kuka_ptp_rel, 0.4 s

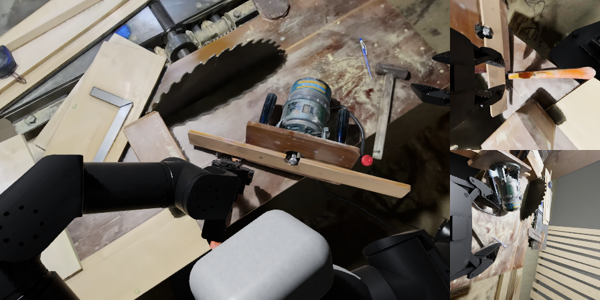R joints 4 -44 -57 -111 4 53 95, 379 -558 230, 73 39 -56, 48 -88 2, 92. L joints 55 166 55 -126 -21 -5 -46, 335 -67 93, 30 -21 -93, 58 82 0, 49. Camera 151 24 963, 26 -10 -96, -34 -94 0

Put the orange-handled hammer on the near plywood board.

L: PTP_REL {A1 2.51, A2 1.58, A3 -1.32, A4 2.14, A5 -1.56, A6 1.28, A7 0.42}
L: GRIP(49.9)
